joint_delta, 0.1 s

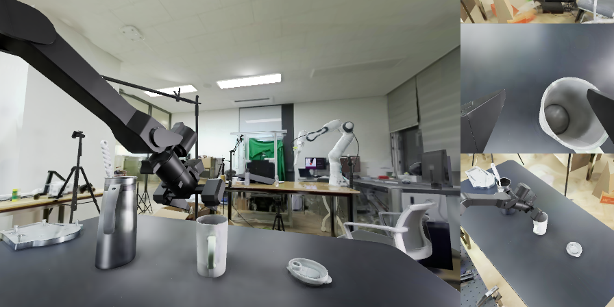R joints 0 106 77 -12 1 -4, 515 -6 153, 74 -3 -67, 3 -100 7, 86. Camera 108 -278 263, 91 41 8, 41 -91 1

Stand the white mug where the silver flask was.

R498510488523499499455
